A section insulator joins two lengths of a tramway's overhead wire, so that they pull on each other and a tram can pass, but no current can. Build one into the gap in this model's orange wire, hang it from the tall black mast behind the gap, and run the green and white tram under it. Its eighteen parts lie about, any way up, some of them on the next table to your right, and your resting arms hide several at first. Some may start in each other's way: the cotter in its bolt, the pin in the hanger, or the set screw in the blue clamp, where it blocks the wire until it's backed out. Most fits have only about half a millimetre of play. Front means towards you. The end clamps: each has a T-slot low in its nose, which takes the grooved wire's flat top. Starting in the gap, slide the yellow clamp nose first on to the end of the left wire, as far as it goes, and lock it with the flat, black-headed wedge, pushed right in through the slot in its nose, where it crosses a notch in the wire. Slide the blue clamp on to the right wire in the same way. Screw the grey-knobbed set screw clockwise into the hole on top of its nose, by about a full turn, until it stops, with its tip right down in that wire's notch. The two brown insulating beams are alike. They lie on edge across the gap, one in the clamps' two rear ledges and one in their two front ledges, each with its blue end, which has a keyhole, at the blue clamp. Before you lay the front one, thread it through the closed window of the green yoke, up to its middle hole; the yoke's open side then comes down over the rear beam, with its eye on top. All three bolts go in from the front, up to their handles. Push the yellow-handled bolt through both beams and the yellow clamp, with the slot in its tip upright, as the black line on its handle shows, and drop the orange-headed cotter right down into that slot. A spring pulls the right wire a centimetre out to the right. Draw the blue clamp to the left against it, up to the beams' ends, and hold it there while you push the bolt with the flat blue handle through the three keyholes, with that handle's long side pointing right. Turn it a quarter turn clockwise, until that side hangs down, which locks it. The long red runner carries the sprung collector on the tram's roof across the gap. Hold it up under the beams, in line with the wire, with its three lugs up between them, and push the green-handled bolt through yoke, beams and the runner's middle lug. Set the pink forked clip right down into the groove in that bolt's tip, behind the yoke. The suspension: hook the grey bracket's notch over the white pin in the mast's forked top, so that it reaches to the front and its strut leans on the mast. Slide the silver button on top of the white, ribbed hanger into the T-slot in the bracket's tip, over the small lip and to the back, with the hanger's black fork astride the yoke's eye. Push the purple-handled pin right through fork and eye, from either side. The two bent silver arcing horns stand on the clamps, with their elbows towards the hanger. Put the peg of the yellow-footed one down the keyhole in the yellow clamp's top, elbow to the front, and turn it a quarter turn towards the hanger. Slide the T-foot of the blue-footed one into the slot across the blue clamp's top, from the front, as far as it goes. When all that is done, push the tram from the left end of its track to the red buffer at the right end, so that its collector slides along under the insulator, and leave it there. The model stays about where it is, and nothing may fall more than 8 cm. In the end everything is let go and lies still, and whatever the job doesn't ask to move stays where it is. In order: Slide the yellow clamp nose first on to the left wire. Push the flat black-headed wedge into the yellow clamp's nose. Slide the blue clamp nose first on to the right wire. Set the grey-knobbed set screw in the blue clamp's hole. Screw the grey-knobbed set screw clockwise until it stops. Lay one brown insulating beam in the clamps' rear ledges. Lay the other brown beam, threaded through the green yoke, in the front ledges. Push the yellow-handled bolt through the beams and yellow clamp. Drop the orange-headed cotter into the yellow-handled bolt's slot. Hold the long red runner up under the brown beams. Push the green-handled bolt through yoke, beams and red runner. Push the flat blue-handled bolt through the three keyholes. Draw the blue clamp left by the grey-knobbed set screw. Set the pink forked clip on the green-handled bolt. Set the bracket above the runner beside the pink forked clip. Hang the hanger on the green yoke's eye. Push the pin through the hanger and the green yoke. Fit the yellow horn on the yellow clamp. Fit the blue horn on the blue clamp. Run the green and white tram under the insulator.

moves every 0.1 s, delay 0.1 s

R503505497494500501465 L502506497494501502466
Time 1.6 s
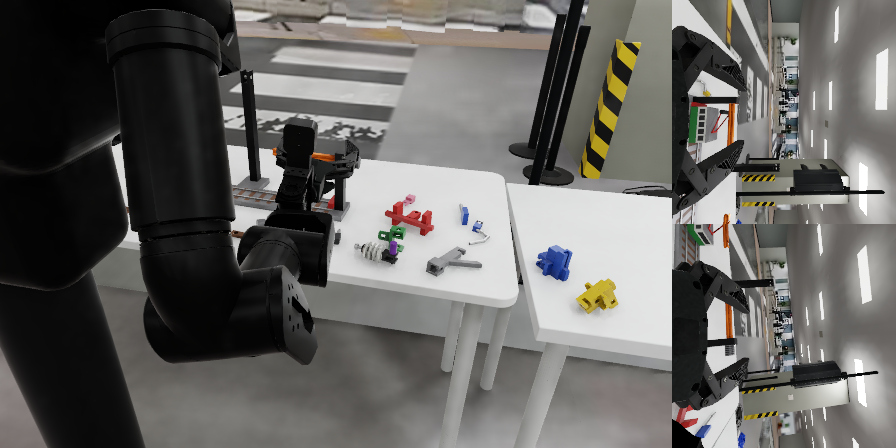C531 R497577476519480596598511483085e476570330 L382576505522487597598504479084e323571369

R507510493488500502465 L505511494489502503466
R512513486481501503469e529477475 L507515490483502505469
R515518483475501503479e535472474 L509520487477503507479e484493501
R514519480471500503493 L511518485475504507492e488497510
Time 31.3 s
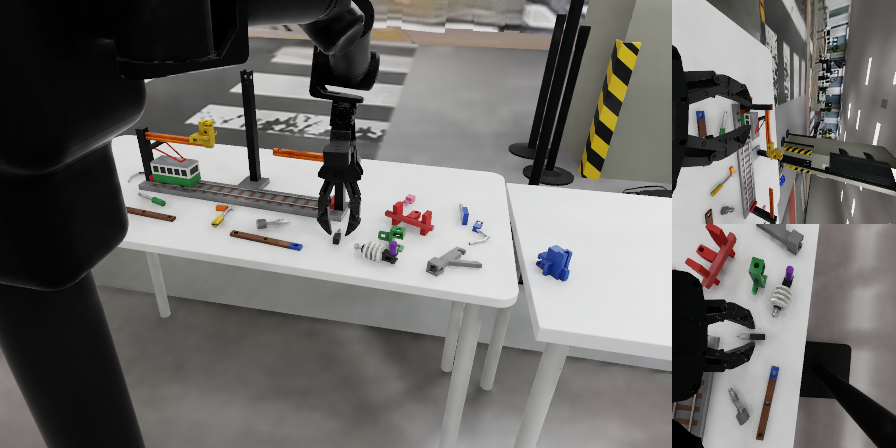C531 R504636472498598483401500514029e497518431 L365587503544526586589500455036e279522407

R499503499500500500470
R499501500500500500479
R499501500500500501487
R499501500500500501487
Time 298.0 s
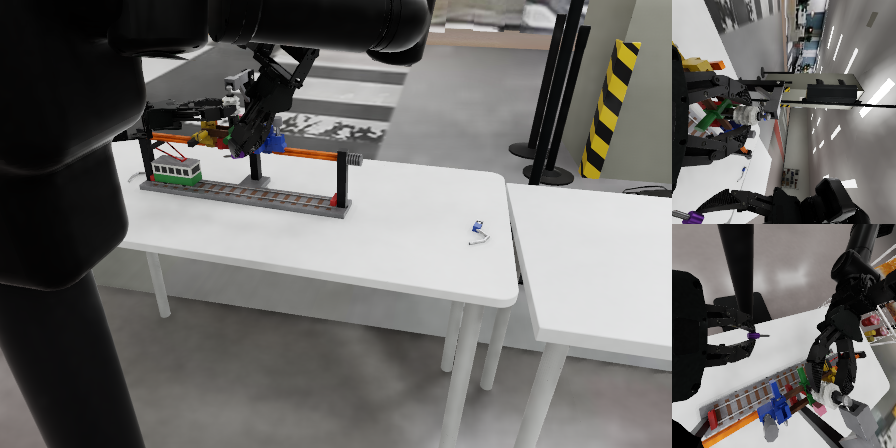C531 R451591477450587503552527581014e522516410 L443576520588501547547498412035e321555436

L499498505
L499498505
L499498505
L499498505
L499498505
L499498505
L499498505
L499498505
L499498505
L499498505
L499498505
L499498504
L498498503
L498498503
L498498502
L498499502
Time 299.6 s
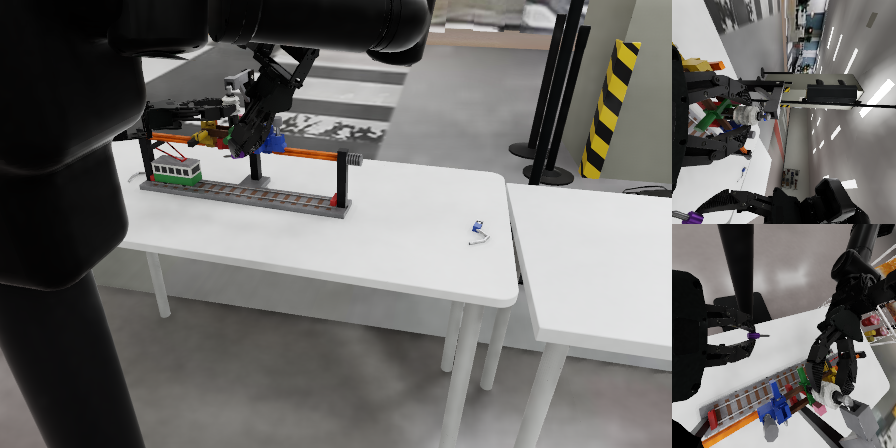C531 R451591477450587503552527581014e522516410 L443576520588501548548498412035e321555436

L499499502
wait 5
L500500499
L499501498
L499501497
L499501497
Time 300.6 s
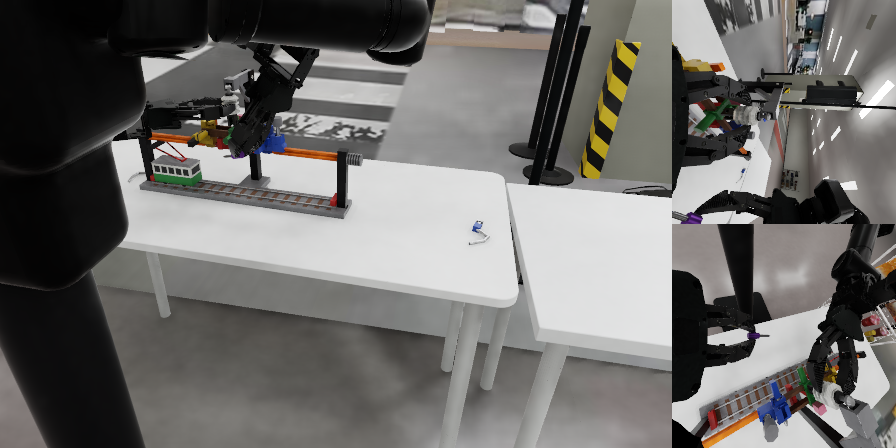C531 R451591477450587503552527581014e522516410 L442576520588501548548498413035e321555436

L500500498
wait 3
L500500501
L501500503500500501490
L501500504
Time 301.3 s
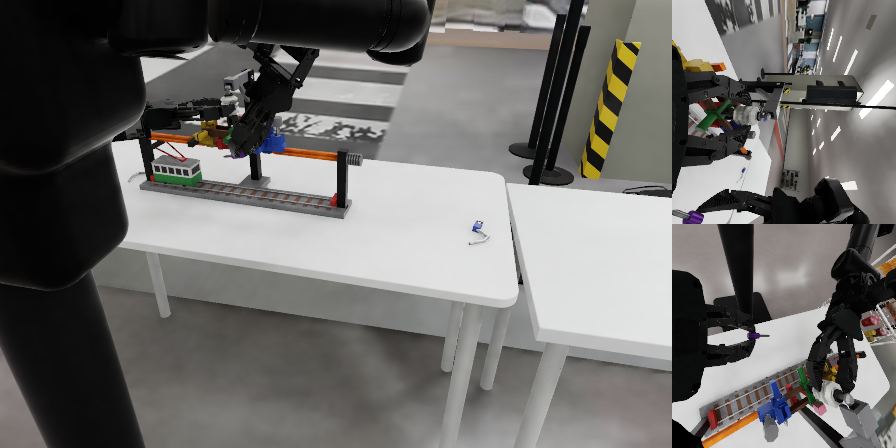C531 R451591477450587503552527581014e522516410 L442576520588502548548498412035e321555436

L502499505
L501500504
L499501504
L499500504
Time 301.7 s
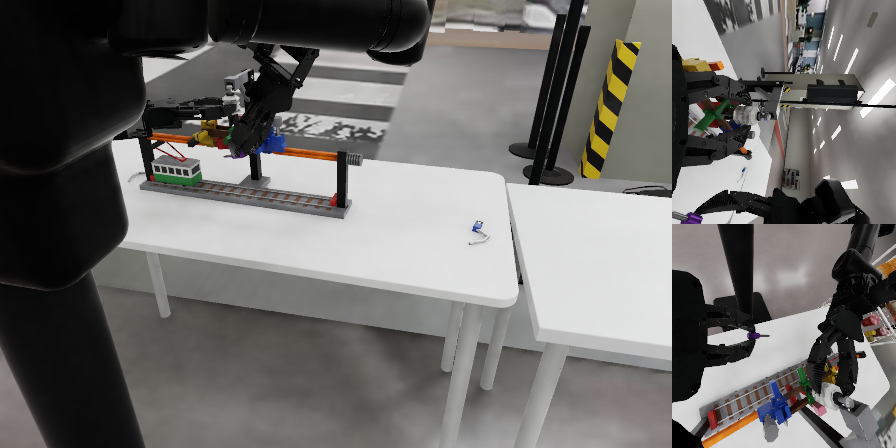C531 R451591477450587503552527581014e522516410 L443576520588502548548498412035e321555436

L499500504
L499500504
L499500504
L499501504
L499500504
L499500504
L499500504
L499500504
L499500504
L499500504
L498501501
L498501498
L498501496
L500501494
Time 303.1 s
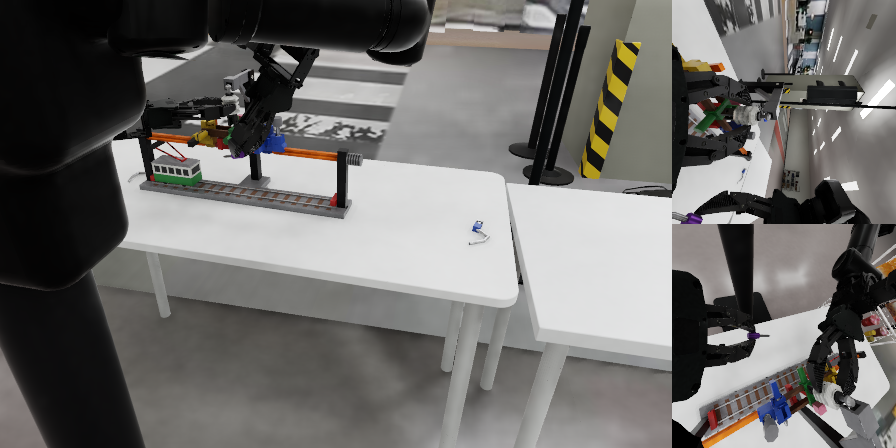C531 R451591477450587503552527581014e522516410 L442576520587502549549498413035e320555436

L501501495
L501502497
L500502499
hold
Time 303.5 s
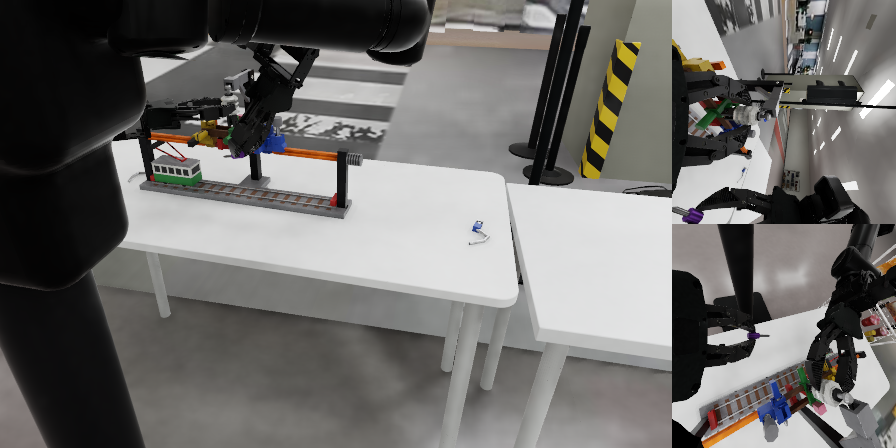C531 R451591477450587503552527581014e522516410 L443576519587502548549498413035e320555436

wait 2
L500501500
L499500501499500501490
L499499502
L500495502
L500495502
L500497502
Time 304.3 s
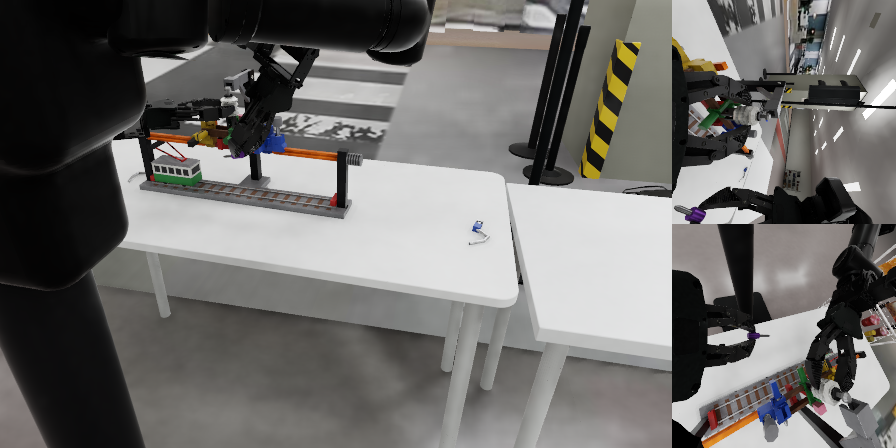C531 R451591477450587503552527581014e522516410 L442576519587503548548498413035e319554436

L500497501
L500497501
L500497501
L500498501
L500498501
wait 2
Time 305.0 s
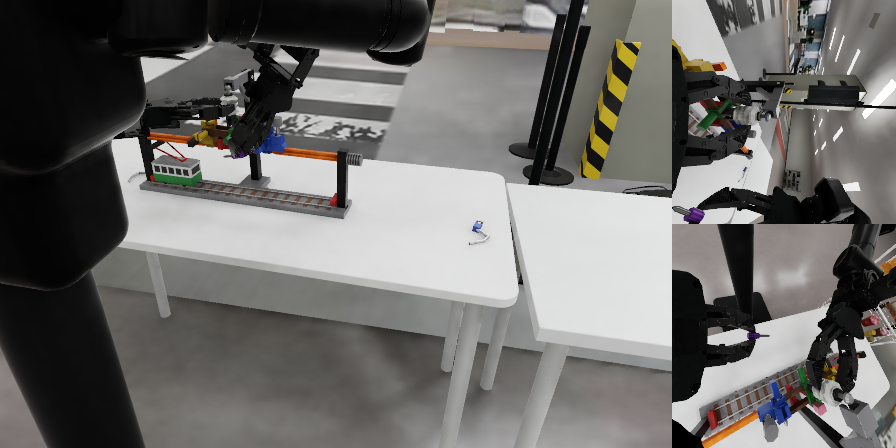C531 R451591477450587503552527581014e522516410 L442576520587503548548498413035e319554436

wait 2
L500499501
hold
L501498501
L501499501
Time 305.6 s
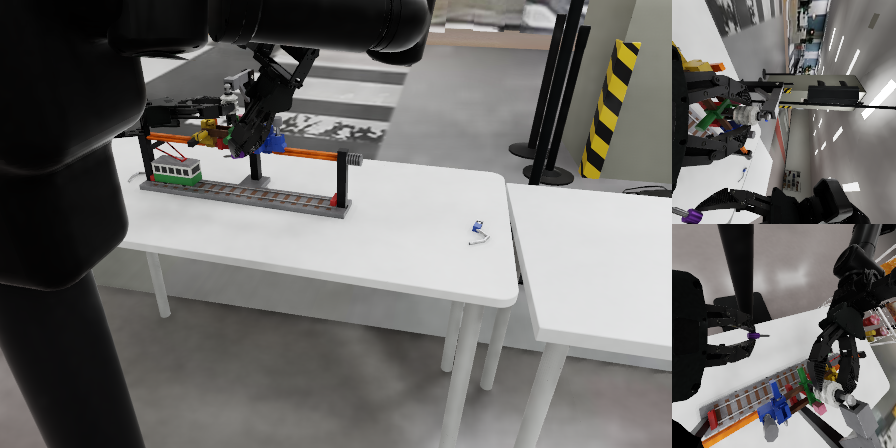C531 R451591477450587503552527581014e522516410 L442575520587503549549498413035e319554436

hold
hold
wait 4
L500500502
L501500503
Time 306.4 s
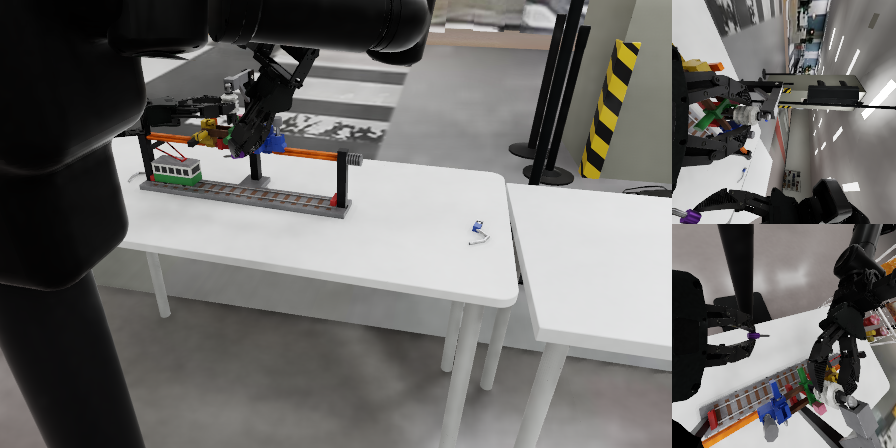C531 R451591477450587503552527581014e522516410 L443575520587503548548498413035e320554437

L501500504
L501500504
L501500504
L501500504
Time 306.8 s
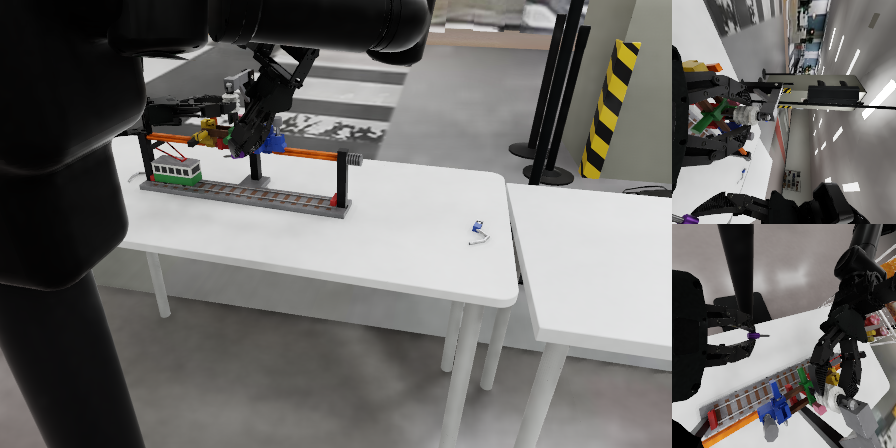C531 R451591477450587503552527581014e522516410 L443575522587503548548498413035e321554437

L500500502
hold
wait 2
L500500502
L501501505
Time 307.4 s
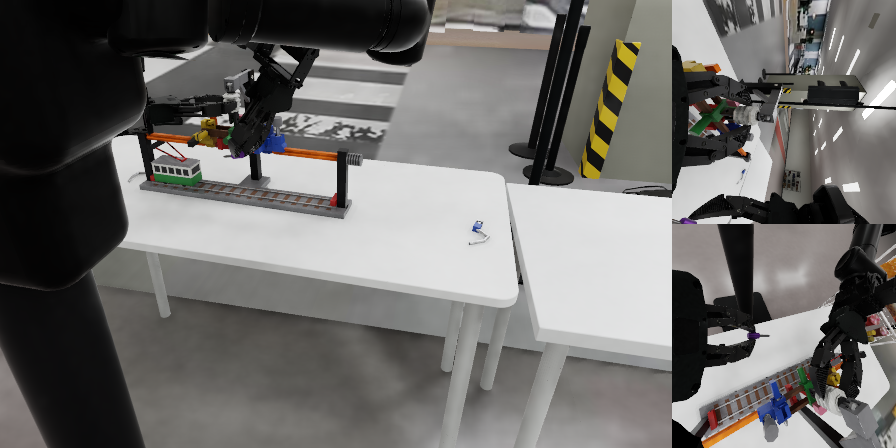C531 R451591477450587503552527581014e522516410 L443575522587503548548498413035e322554438

L502501506
L501502505
L501502504
L501503503
